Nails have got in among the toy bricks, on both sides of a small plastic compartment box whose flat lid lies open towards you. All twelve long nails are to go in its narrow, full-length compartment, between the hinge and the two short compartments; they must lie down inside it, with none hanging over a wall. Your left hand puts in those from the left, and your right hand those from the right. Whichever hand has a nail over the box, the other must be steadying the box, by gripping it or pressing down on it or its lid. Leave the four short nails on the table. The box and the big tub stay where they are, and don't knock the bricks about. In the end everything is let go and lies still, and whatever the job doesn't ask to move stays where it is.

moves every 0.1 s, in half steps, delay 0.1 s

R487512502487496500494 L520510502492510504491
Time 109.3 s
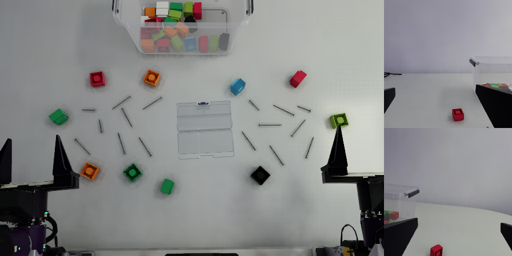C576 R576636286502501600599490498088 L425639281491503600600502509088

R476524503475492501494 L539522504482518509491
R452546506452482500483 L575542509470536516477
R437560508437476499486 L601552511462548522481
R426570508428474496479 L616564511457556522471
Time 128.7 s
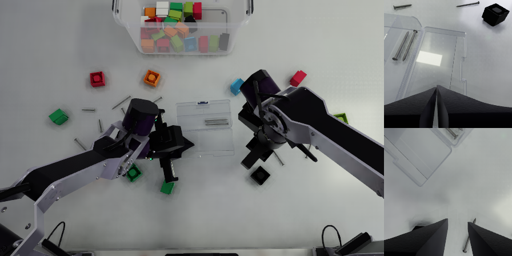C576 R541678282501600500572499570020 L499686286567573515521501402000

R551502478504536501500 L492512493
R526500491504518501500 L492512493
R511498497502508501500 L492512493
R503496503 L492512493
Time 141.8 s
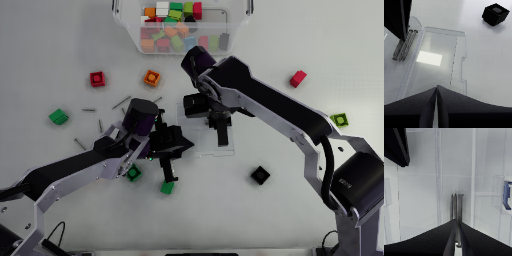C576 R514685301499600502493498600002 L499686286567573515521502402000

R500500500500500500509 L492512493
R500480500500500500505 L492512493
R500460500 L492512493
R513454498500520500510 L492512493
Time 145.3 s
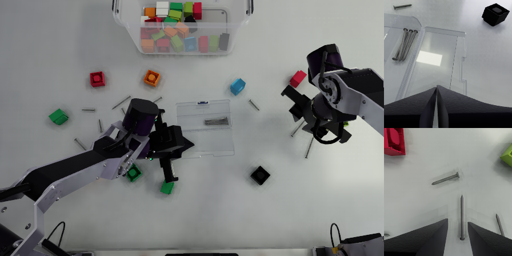C576 R563684298500600502574501433020 L499686286567573515521502402000

R500526494 L492512493
R502516494 L492512493
R501510496 L492512493
R501506496498500499480 L490512493
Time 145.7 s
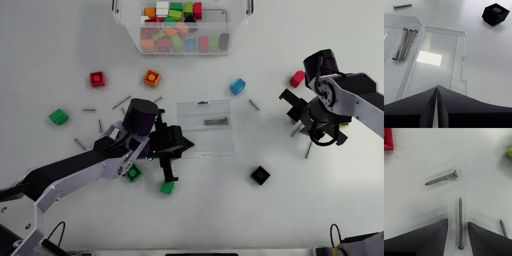C576 R563688298501600501574500433020 L499686286567573515521502402000

R501504498498500499480 L490512493
R501488498498500499492 L492512493
R501472498 L492512493
R501454498 L492512493
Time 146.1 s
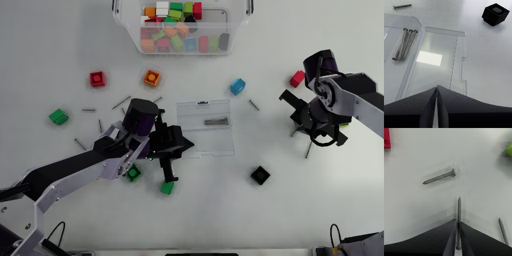C576 R563687297501600499574499433002 L499686286567573515521502402000

R499442504 L492512493
R498460506 L492512493
R498480506 L490512493
R499494502 L492512493
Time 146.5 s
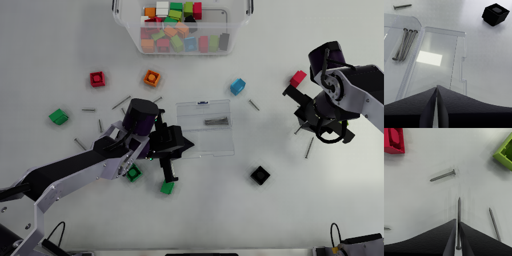C576 R563680297501600500574499433002 L499686286567573515521502402000

L492512493
L492512493
L492512493
L492512493
L492512493
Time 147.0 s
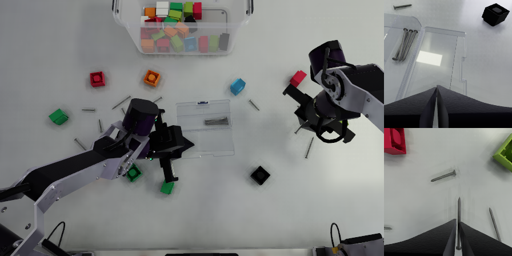C576 R563680297501600499574499433002 L499686286567573515521502402000

L492512493
R487490500500482500499 L492512493
R472482502500462500499 L492512493
R446482504502432501499 L492512493
R427486507502408501499 L492512493
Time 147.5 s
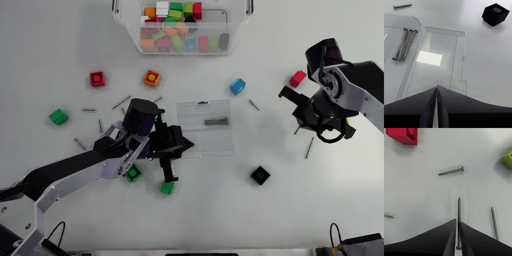C576 R560678297501600499585499448002 L499686286567573515521502402000

R417494505500400500499 L490512493
R415500505501400498499 L492512493
R413504502499400497499 L492512493
R413506502499400497499 L490512493
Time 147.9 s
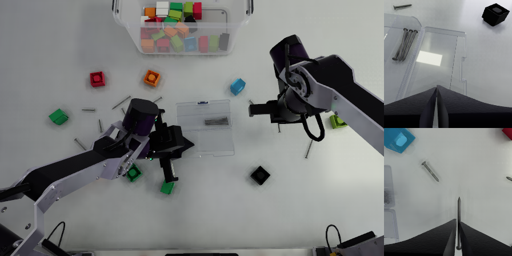C576 R545676298500600501599499515002 L499686286567573515521502402000

R415506503499400497499 L492512493
R417506504499400497499 L492512493
R417506504499400497499 L492512493
R415506503500400500499 L492512493
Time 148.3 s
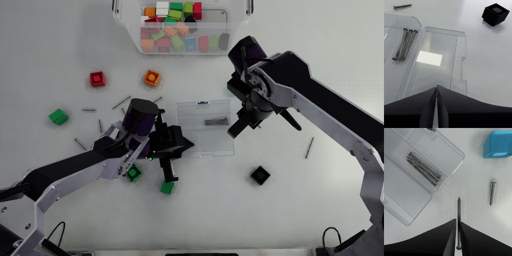C576 R530676299500600502564499576002 L499686286567573515521502402000

R420510502498406499499 L492512493
R424512502499410497499 L490512493
R443518501499436497499 L492512493
R461524498499462497499 L492512493
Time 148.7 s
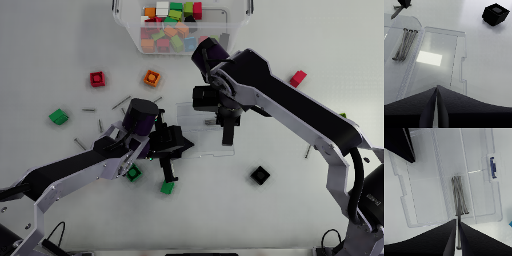C576 R517676299499600502506498600002 L499686286567573515521502402000

R484538497499482497499 L492512493
R494548498 L492512493
R498544499 L492512493
R503536497 L490512493
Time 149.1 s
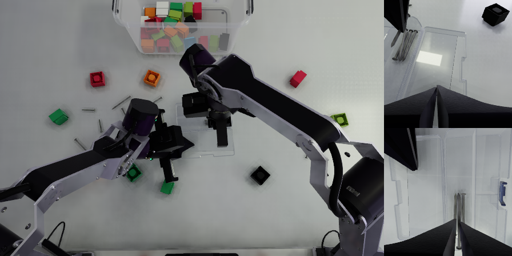C576 R513681300499600502494498600002 L499686286567573515521502402000

R503520499 L492512493
R501510498 L492512493
R500506500 L490512493
R500506500 L492512493
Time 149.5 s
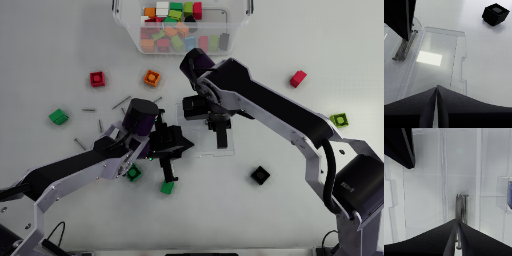C576 R513684299499600501494499600002 L499686286567573515521502402000

R500506500 L492512493
R500506500 L490512493
R501504498 L492512493
L492512493
L492512493
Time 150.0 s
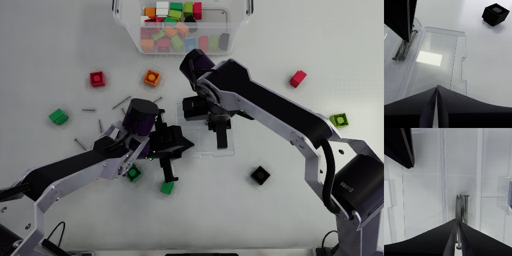C576 R513685299499600502494498600002 L499686286567573515521502402000

L492512493
R499500502500500500514 L490512493
R500500500500500500509 L492512493
R500480500500500500505 L492512493
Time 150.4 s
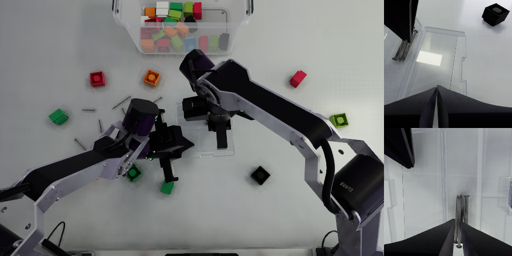C576 R513685299500600502493498600008 L499686286567573515521502402000

R500460500 L492512493
R518454495501520503510 L492512493
R531454493503538503510 L492512493
R567466481501570503506 L492512493
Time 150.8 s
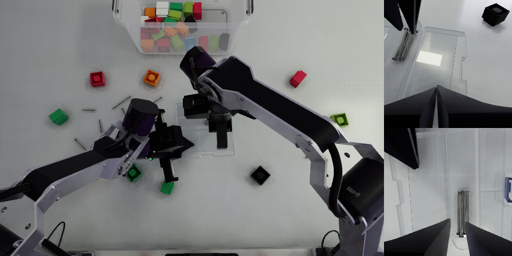C576 R514680298499600502501498600017 L499686286567573515521502402000

R596478473500594500500 L492512493
R610484469500602500500 L492512493
R610488469501602503500 L492512493
R610490469503602503500 L492512493
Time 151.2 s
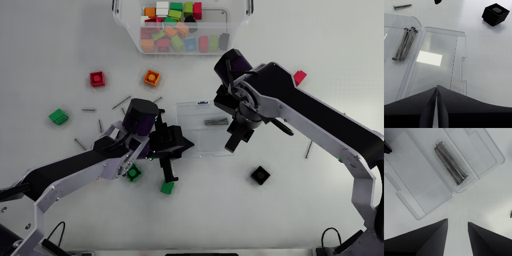C576 R530678293501600501560499580020 L499686286567573515521502402000

R610490469502604501500 L492512493
R608490469502602501500 L492512493
R608492469503604503500 L492512493
R604494469503600503500 L492512493
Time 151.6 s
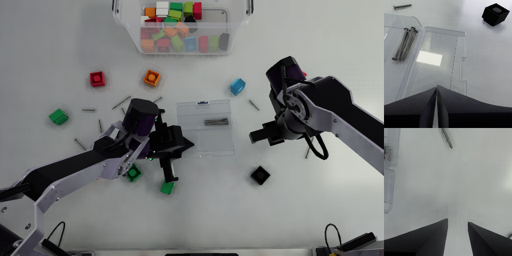C576 R550677287502600500598498520020 L499686286567573515521502402000

R599496470502596501500 L490512493
R571500480502570501500 L492512493
R548506488504544501500 L492512493
R525504495503522503500 L490512493
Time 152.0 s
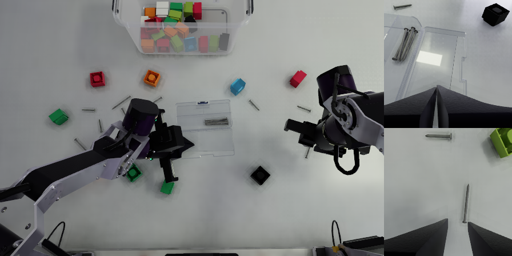C576 R566678283502600499594498466020 L499686286567573515521502402000

R509500497501508503500 L492512493
R502496501 L492512493
L492512493
L492512493
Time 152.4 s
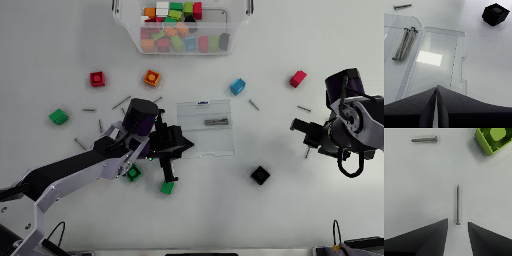C576 R568678283502600500592498461020 L499686286567573515521502402000

L492512493
L492512493
L492512493
L492512493
L490512493
R503524505 L492512493
R505546510498502499500 L492512493
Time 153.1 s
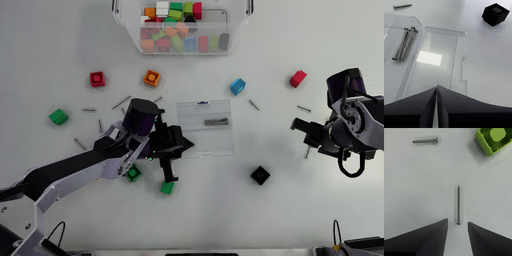C576 R568678283501600501592500460020 L499686286567573515521502402000

R505556506 L492512493
R503554497 L492512493
R502538494 L492512493
R502526494 L492512493
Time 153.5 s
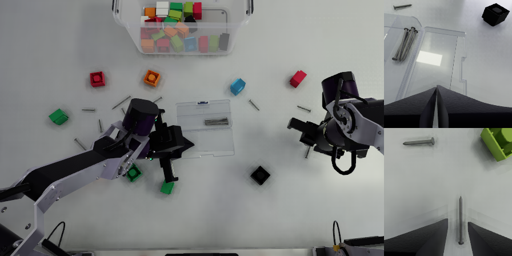C576 R568686285501600501591500459020 L499686286567573515521502402000

R501514498 L492512493
R503508499 L492512493
R501504498500500500480 L492512493
R501504498500500500480 L492512493
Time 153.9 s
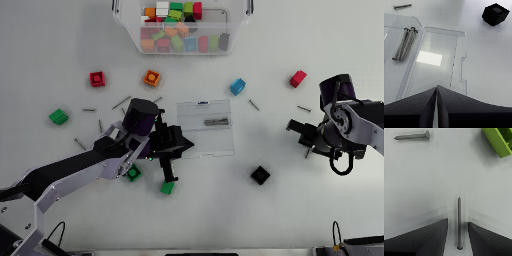C576 R568688285501600500591499459015 L499686286567573515521502402000

R500486500500500500492 L492512493
R500470500 L490512493
R500454500 L490512493
R500442506 L492512493
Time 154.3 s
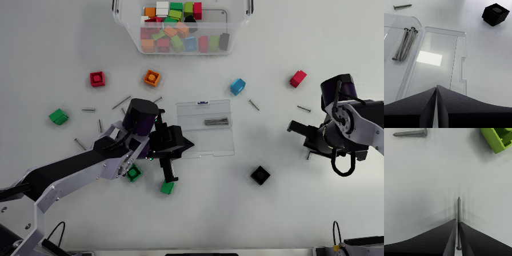C576 R569686283501600498591498459002 L499686286567573515521502402000

R500460506 L492512493
R500480508 L492512493
R499494502 L490512493
L492512493
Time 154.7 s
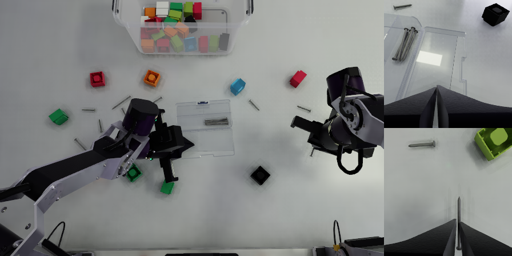C576 R569680284501600500591499459002 L499686286567573515521502402000

L492512493
L492512493
L490512493
L492512493
L492512493
R481490507500480500499 L492512493
R465482512500460500499 L492512493
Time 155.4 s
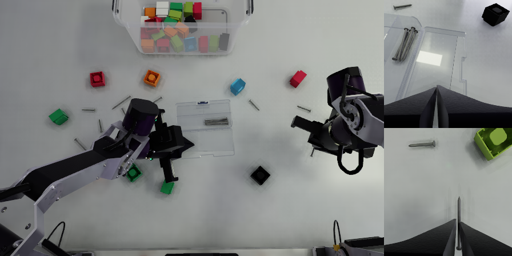C576 R568679284501600500592499461002 L499686286567573515521502402000

R430482524500428500499 L492512493
R405490529500406500499 L490512493
R390500531498396499499 L492512493
R389504528499394497499 L492512493
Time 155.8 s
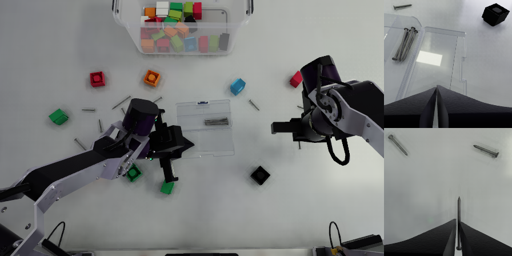C576 R556676289500600502599499510002 L499686286567573515521502402000

R389508528499394497499 L490512493
R389508526499396497499 L492512493
R391510527497396497499 L492512493
R391510529497396497499 L492512493
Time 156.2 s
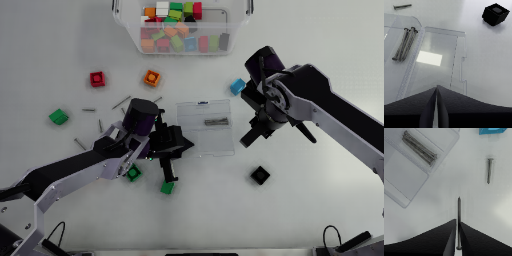C576 R536675294499600502566499575002 L499686286567573515521502402000

R395514528499404497499 L490512493
R399516527499408497499 L492512493
R428522517499434497499 L492512493
R450528512499460497499 L492512493
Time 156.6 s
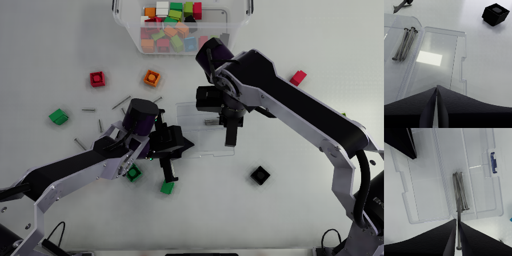C576 R518676299498600502506498600002 L499686286567573515521502402000

R478542504499480497499 L492512493
R492552500499494497499 L492512493
R498546499 L490512493
R504536495 L492512493
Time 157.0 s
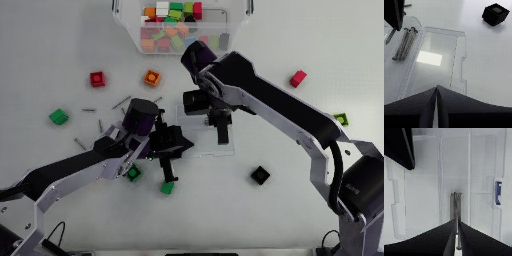C576 R513681301498600502494498600002 L499686286567573515521502402000

R501522496 L492512493
R501512498 L492512493
R500508500 L490512493
R500508500 L492512493
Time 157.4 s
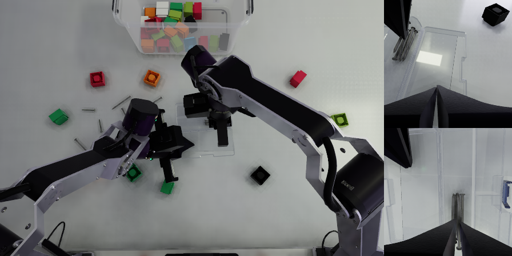C576 R513684300498600501494499600002 L499686286567573515521502402000

R500508500 L492512493
R500506500 L490512493
R501506498 L492512493
R501504498 L492512493
L492512493
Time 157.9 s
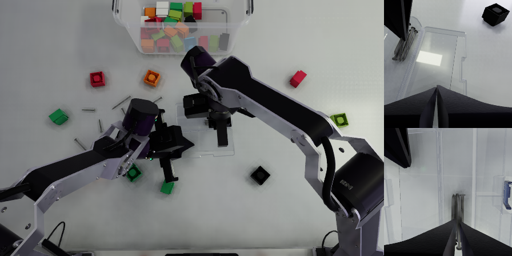C576 R513685300499600501493498600002 L499686286567573515521502402000

L492512493
L492512493
L492512493
R500500500500500500514 L490512493
R500498500500500500509 L492512493
R500480500500500500505 L492512493
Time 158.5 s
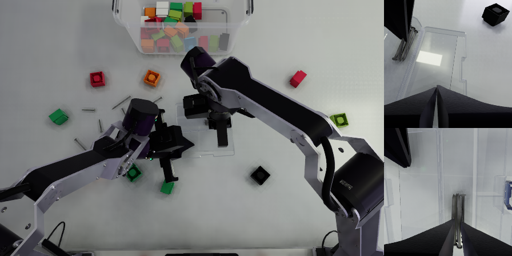C576 R513685300499600502493498600008 L499686286567573515521502402000

R500462500 L492512493
R500460492500506515500 L492482493
R500464487501512532500 L492450493
R508484467501518557495 L484440512495492509514
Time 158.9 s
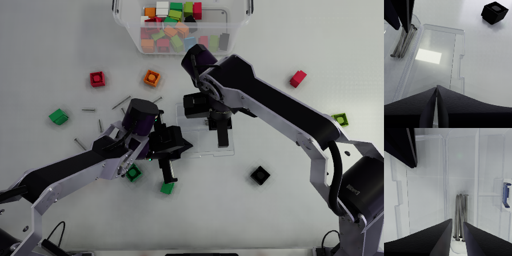C576 R512681299493600501494499600011 L497686285564575513521499402000

R519502458501524571495 L483434541498486512507
R531516447501522571493 L466444569492478527510
R533524447503518570500 L448454586486470540505
R530522459504512549500 L442464599484468545514
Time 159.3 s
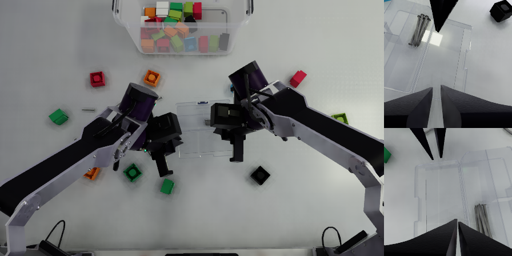C576 R512682291448585504506498600000 L490679289548587511532494405010

R525520472502508528500 L440478599483470549511
R512514489502504515500 L444490594483474547507
R505514497500502506500 L447498588482478545500
R507516498 L463500566489484530500
